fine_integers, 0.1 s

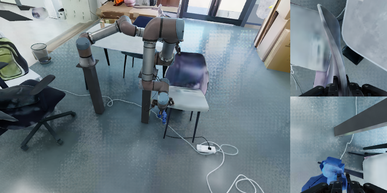R -286 -491 593, 43 -2 -90, 90 -8 44, 9. L 387 -562 760, -28 -44 -86, 87 26 -41, 14. Camera -1194 -504 1634, 70 13 -71, 22 -98 4
-28640,-49141,59335,20569,18806,4500,925,38671,-56232,76036,17091,24723,-8359,1393

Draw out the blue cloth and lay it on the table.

-28640,-49063,59615,20596,18803,4496,9,38653,-56242,76042,17093,24728,-8344,0
